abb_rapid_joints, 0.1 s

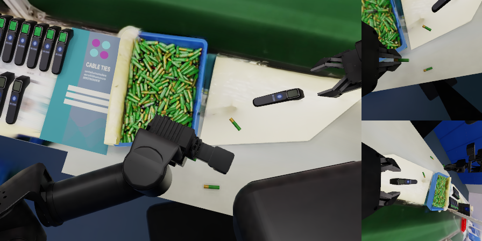R joints -3 -53 12 -90 -9 -1 79, 377 -296 126, 0 72 -70, 100 0 0, 61. L joints -38 46 -81 -133 -41 49 -85, 256 93 102, -6 -9 -99, -83 56 0, 10. Camera 152 117 941, 22 -4 -97, -18 -98 0
T_ROB_R: MoveAbsJ [-3.0,-52.9,12.4,-89.7,-9.0,-1.0,79.4], vmax, fine, tool0;
T_ROB_R: g_MoveTo 61.3;
T_ROB_L: MoveAbsJ [-37.8,45.9,-81.4,-133.2,-40.5,48.5,-85.2], vmax, fine, tool0;
T_ROB_L: g_MoveTo 9.9;

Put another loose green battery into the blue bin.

T_ROB_R: g_MoveTo 61.7;
T_ROB_L: MoveAbsJ [-39.4,48.1,-77.6,-129.6,-35.5,42.8,-83.3], vmax, fine, tool0;
T_ROB_L: g_MoveTo 0.0;
